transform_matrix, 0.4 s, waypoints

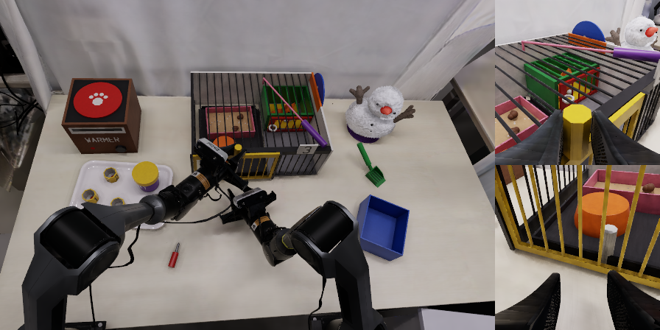R 372 -68 48, 84 39 -37, 43 -90 1, 36. L 431 -61 170, 73 -66 -18, -67 -75 0, 20. Camera 3 3 867, 48 -11 -87, -3 -99 10
right matrix: 0.336 0.427 0.840 0.372 0.167 -0.904 0.393 -0.068 0.927 0.008 -0.375 0.048; gripper: 0.036
left matrix: 0.130 -0.666 0.734 0.431 -0.118 -0.746 -0.656 -0.061 0.984 -0.001 -0.176 0.170; gripper: 0.020

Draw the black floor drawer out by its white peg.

right matrix: 0.335 0.427 0.840 0.372 0.167 -0.904 0.393 -0.067 0.927 0.008 -0.375 0.048
left matrix: 0.132 -0.663 0.737 0.431 -0.116 -0.748 -0.653 -0.060 0.984 0.001 -0.176 0.170; gripper: 0.010
